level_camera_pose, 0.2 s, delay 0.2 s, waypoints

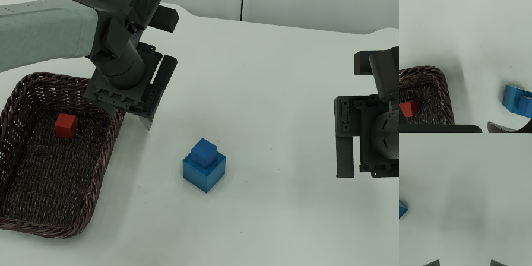R 231 694 469, -3 82 57, 100 1 4, 74. L -107 745 601, 15 92 36, 92 0 -40, 60. Camera 860, 0 79 61, 100 0 0
R558673367497582557600501504074 L473686400515592536592500460060

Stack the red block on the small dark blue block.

R558674367498582557600500503074 L456686405511591540596500473060
